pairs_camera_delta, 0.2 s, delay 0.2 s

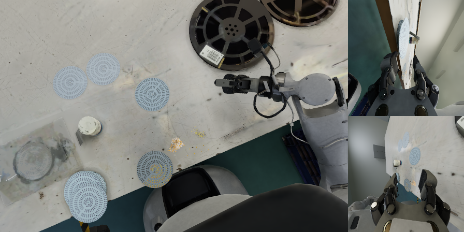R 139 -98 708, -88 -14 46, 47 -9 88, 59. L -250 365 763, -36 -86 36, -9 -35 -93, 36. Camera 859, 0 -16 -99

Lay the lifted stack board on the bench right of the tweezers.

R: position x=-32 y=+36 z=+17 rotation rx=-11.5 ry=-9.5 rz=+1.5 grip=-14 | L: position x=-8 y=-10 z=+24 rotation rx=+0.5 ry=-0.4 rz=-0.4 grip=-1
